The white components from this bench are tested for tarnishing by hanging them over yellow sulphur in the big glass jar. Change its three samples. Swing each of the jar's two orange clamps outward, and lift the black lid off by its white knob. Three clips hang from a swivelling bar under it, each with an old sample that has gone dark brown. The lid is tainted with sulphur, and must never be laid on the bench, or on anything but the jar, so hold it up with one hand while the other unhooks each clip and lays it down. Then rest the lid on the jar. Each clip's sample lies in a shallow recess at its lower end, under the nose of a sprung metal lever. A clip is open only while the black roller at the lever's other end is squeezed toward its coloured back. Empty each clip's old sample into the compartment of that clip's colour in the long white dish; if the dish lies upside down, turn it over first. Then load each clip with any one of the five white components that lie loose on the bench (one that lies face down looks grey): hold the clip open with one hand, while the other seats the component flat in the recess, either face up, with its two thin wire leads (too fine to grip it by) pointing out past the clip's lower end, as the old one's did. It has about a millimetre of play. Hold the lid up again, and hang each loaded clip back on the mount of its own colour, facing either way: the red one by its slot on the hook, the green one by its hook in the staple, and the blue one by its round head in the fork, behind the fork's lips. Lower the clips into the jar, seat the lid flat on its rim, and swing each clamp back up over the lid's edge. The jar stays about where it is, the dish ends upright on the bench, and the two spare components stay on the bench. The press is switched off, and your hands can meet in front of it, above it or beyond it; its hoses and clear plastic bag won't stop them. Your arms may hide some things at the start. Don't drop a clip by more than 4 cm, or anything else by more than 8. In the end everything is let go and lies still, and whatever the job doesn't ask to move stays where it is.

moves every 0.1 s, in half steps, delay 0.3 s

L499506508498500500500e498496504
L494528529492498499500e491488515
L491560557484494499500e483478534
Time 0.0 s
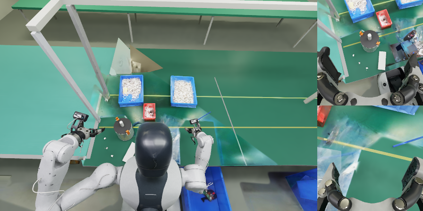C556 R583801394476558578596503527121e579794274 L414699344523559578596498474121e378716241

L491598581476492500500e476470550
L496638593470492503500e472468567
L500680592466492505500e471474581
L509714578462496507500e472486593
L519744553461498509500e475500601
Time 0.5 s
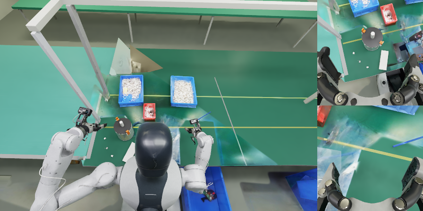C556 R583801394476558578596503527121e579794274 L412712357518567572598496480121e374712248

L532764521463502513500e479518602
L549772482465508513500e484536596
L565766442467514511500e492554587
L576746409471518509500e498566572
L587714388476520504500e503572556
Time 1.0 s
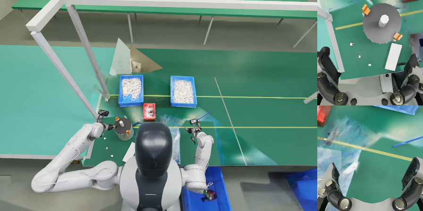C556 R583801394476558578596503527121e579794274 L414768373507585552599502485121e368712271

L589678376482520500500e507574539
L587640372484518495500e510572523
L578602383487514493500e511562511
L562568408492510495500e508548505
L539540438494506497500e506530503
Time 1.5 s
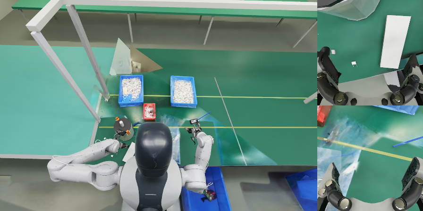C556 R583801394476558578596503527121e579794274 L432820352508593536595504470121e368727286

L518516474e502512502
L505504493
hold
hold
hold
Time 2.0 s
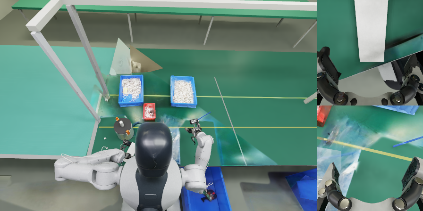C556 R583801394476558578596503527121e579794274 L443833336512595530593499464121e370736288

L500510500e502506502
L500530500e504516504
L500536498e507520505
L500522496e504512502
L500506498
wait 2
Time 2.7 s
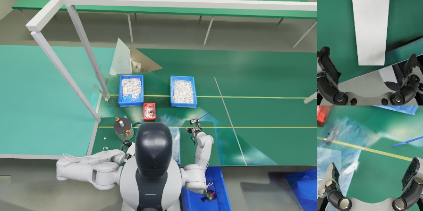C556 R583801394476558578596503527121e579794274 L443837336513595530593499464121e370739289

hold
L500512502500500500476
L500522502500500500476
L500526500500500500484
L500524498
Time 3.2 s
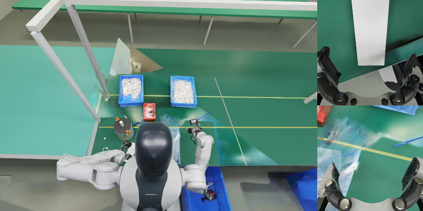C556 R583801394476558578596503527121e579794274 L443838336513595530593499464117e371739289

L502522498
L502520498
L500516498
L500514498
L500514500
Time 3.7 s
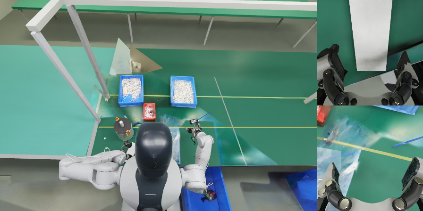C556 R583801394476558578596503527121e579794274 L444843336513594530593499464097e372743289

L500514498
L500514498
L500512498
L500512498
L500512500
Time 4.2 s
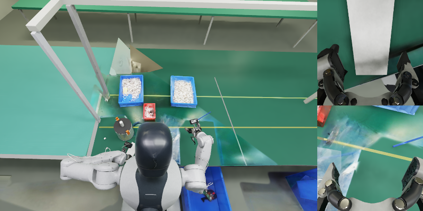C556 R583801394476558578596503527121e579794274 L444847336513594530593499464097e373745290

L500512498
L500510498
L500510498
L500512498
L500512498
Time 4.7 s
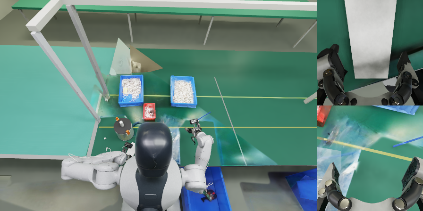C556 R583801394476558578596503527121e579794274 L444849336513594530593499464097e373746290

L500512498
L502508500
L500504500
L500502498
hold
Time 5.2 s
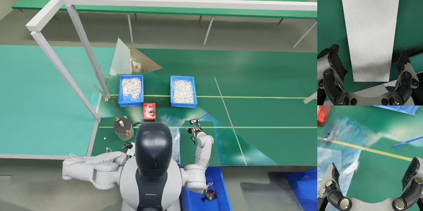C556 R583801394476558578596503527121e579794274 L444851336513594530593499464097e374747290

hold
L498502498500500500460
L498502500500500500460
L500502500500500500460
L498502500500500500460
L498502498500500500460
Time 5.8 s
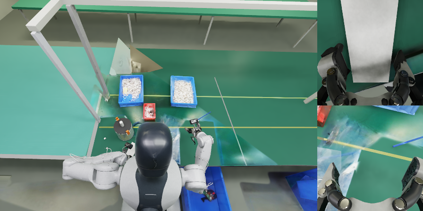C556 R583801394476558578596503527121e579794274 L444852336513594530593499464082e374748290

L498502498500500500460
hold
hold
hold
hold
